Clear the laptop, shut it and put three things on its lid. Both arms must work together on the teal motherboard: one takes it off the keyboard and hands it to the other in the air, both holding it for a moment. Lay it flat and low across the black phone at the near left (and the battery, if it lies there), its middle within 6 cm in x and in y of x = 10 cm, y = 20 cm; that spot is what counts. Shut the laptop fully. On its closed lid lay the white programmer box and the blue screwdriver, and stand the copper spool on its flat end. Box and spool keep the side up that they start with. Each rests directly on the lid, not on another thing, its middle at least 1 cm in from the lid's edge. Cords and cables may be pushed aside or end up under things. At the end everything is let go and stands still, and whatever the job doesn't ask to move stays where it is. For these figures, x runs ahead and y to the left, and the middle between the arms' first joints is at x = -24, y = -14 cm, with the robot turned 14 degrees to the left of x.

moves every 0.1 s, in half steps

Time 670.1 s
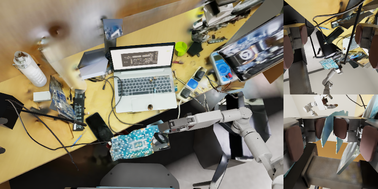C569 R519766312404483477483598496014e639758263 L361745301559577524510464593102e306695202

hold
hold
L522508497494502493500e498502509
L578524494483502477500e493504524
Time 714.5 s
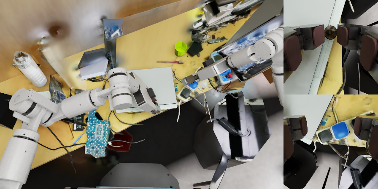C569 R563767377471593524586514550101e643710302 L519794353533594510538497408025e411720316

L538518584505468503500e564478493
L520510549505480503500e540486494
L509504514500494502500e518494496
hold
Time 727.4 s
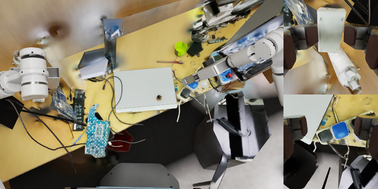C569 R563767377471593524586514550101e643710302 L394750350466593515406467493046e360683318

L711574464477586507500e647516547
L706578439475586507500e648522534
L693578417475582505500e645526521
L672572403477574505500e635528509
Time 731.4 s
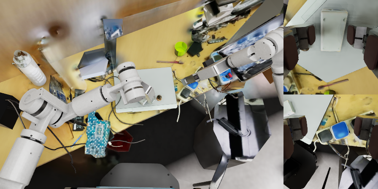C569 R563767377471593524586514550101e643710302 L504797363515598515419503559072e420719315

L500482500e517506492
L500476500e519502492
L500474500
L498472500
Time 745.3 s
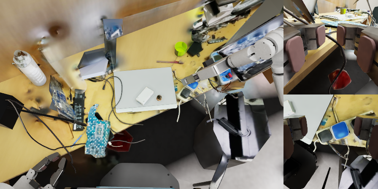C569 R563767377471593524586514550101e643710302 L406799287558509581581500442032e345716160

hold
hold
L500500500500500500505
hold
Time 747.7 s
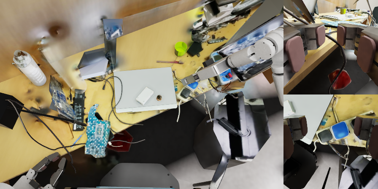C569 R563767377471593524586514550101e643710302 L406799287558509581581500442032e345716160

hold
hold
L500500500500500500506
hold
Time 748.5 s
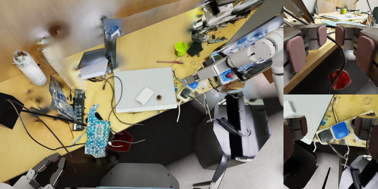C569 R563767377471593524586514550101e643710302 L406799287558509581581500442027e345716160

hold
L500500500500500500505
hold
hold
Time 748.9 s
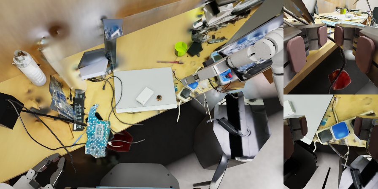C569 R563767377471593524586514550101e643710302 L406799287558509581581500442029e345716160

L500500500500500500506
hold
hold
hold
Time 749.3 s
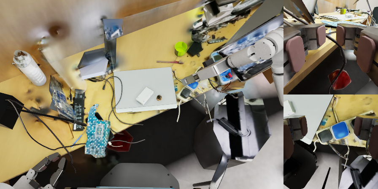C569 R563767377471593524586514550101e643710302 L406799287558509581581500442032e345716160

hold
hold
hold
L500500500500500500505
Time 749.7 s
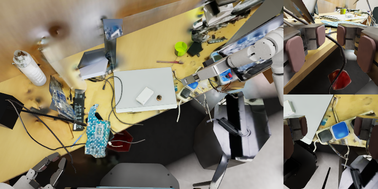C569 R563767377471593524586514550101e643710302 L406799287558509581581500442032e345716160

hold
hold
L501508506500500500508
L502514512
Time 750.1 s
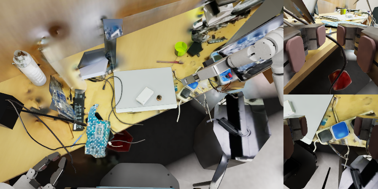C569 R563767377471593524586514550101e643710302 L406799288558508581581500441030e345717161

L508508519
L515502521500500500507
L517502521
L516500519
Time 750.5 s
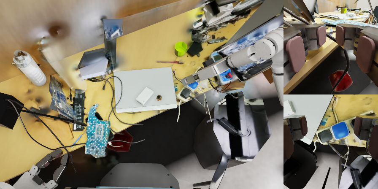C569 R563767377471593524586514550101e643710302 L408801292558509581581500442030e345720162

L514498519
L514498519
L511498514
L509500512
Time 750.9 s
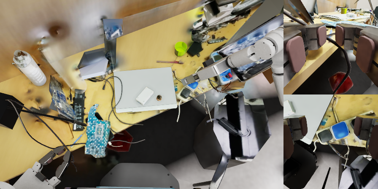C569 R563767377471593524586514550101e643710302 L411801296558509581581500442031e345721162

L509500512500500500505
L509498512
L511498512
L508500509
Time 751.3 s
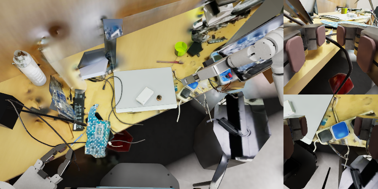C569 R563767377471593524586514550101e643710302 L412801298558509581581500442034e345722163

L506500509
L506500509
L508500507
L506500507
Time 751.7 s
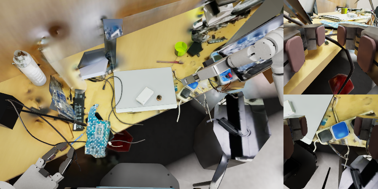C569 R563767377471593524586514550101e643710302 L414801300558509581581500442034e345723164

L504500507
L505500505
L503500505
L503500505
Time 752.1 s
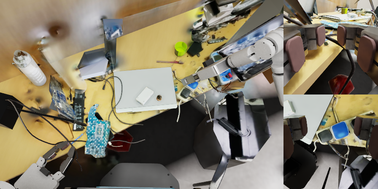C569 R563767377471593524586514550101e643710302 L414801301558509581581500442032e345724164

L503500504
L503502504
L503502504
L503500504
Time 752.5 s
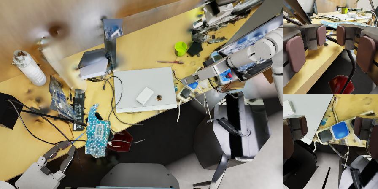C569 R563767377471593524586514550101e643710302 L415801302558509581581500442031e345725164

L503500504
L503502504
hold
L502500502
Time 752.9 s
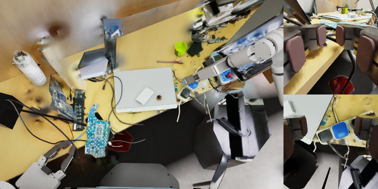C569 R563767377471593524586514550101e643710302 L416802302558509581581500442032e345725164

L503502504
L503502504
L503502504
L503502504
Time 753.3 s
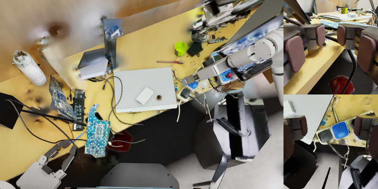C569 R563767377471593524586514550101e643710302 L416802303558509581581500442033e346726165

hold
hold
hold
hold
L496500503500500500509
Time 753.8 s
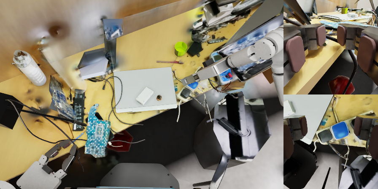C569 R563767377471593524586514550101e643710302 L416802303558509581581500442035e346726165

L493500504500500500509
L493500504
L496498503
L497500505
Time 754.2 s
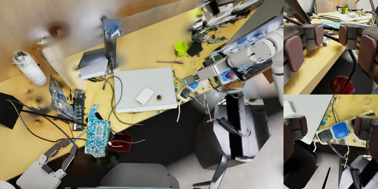C569 R563767377471593524586514550101e643710302 L416802304558508581581500441041e345726165

L497502507
L497502505
L497502505
hold
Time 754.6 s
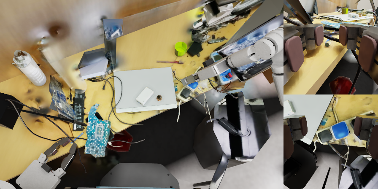C569 R563767377471593524586514550101e643710302 L415802305558508581581500442041e345727166

L500500502
L503502504
L503502504
L503502504
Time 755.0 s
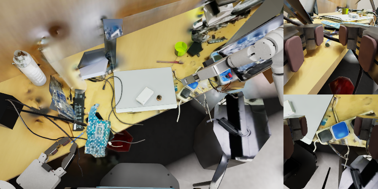C569 R563767377471593524586514550101e643710302 L416802306558508581581499441041e345728166

L501502504
L501500504
L503502504
L503502504
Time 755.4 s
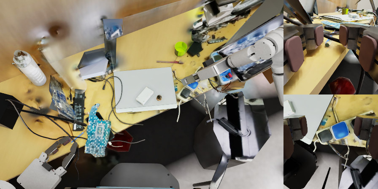C569 R563767377471593524586514550101e643710302 L416802306558508581581499441041e345728167

L503502504
hold
hold
hold
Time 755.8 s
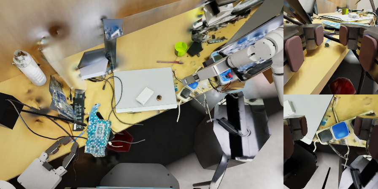C569 R563767377471593524586514550101e643710302 L416802307559508581581499441041e345729167

hold
hold
L498500502500500500495
L497500505500500500495
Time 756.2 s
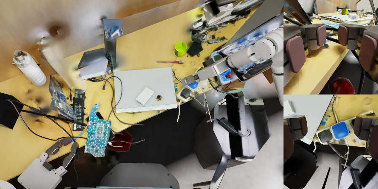C569 R563767377471593524586514550101e643710302 L417802307559508581581499441033e345729167

L497500505
L497498505
L496500503
L499500504500500500492
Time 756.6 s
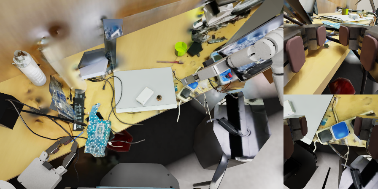C569 R563767377471593524586514550101e643710302 L416802307559508581581498441027e345729167

L499500506500500500495
L499502506502500502506
hold
L498500502500500500496
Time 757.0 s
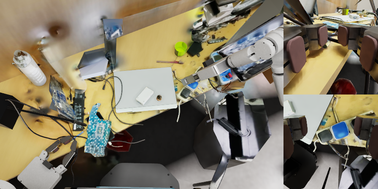C569 R563767377471593524586514550101e643710302 L416802308559507581581499441020e345730168

L498500502500500500494
hold
L500500500500500500492
L500500500500500500494
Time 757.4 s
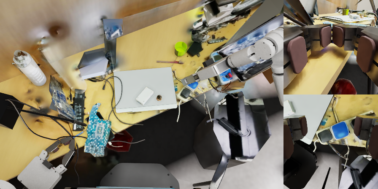C569 R563767377471593524586514550101e643710302 L416802309559507581581499441013e345730168

hold
hold
hold
hold
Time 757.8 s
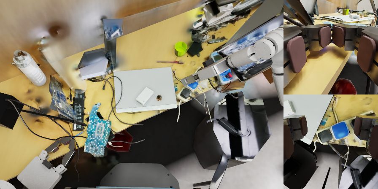C569 R563767377471593524586514550101e643710302 L416802309559507581581499441014e345730168

hold
hold
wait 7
L497498496
L494496493
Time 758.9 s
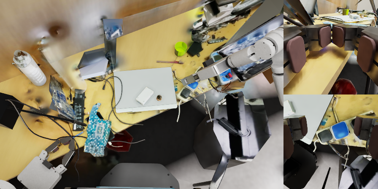C569 R563767377471593524586514550101e643710302 L416802308559507581581499441013e345730168

L494496493
L497498495
L497498496500500500513
L495498495500500500513
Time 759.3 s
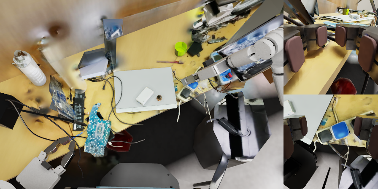C569 R563767377471593524586514550101e643710302 L415802307558508581581499441024e344729167

L493498495
L493500497
L495500497
L497498496
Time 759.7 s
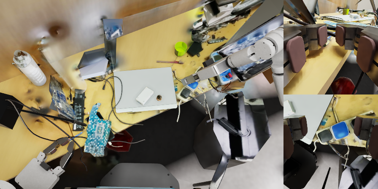C569 R563767377471593524586514550101e643710302 L413802307558508581581499441025e344728167

L495498497
hold
L498500498500500500516
L498500498500500500515
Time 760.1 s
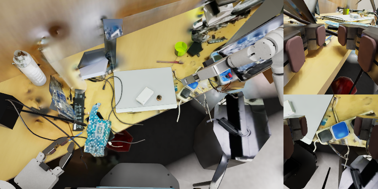C569 R563767377471593524586514550101e643710302 L413802306558508581581499441037e344728167

L495500497
L495498497
L496498499
L496500499
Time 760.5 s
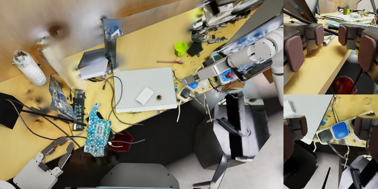C569 R563767377471593524586514550101e643710302 L412802306558508581581499442038e344727167

L497500496
L497500496
hold
hold
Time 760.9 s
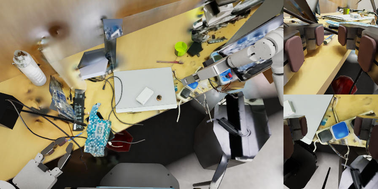C569 R563767377471593524586514550101e643710302 L411802305558508581581499442038e343727167

hold
hold
hold
hold
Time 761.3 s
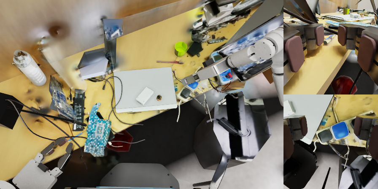C569 R563767377471593524586514550101e643710302 L411802305558508581581499442038e343727167

hold
hold
hold
hold
